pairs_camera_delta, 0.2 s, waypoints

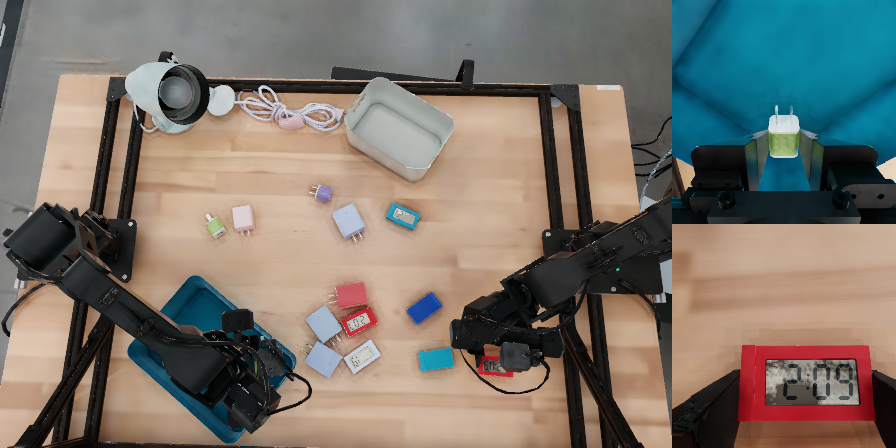R 288 250 934, -3 78 63, -100 -8 5, 60. L -146 253 919, 18 25 95, -11 -95 28, 26. Camera 999, -1 -28 -96

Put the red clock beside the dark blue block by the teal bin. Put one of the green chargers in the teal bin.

R: position x=+0 y=+7 z=+2 rotation rx=-0.8 ry=-1.4 rz=-1.7 grip=-40 | L: position x=+0 y=+3 z=+8 rotation rx=+0.1 ry=-0.1 rz=+0.0 grip=-26
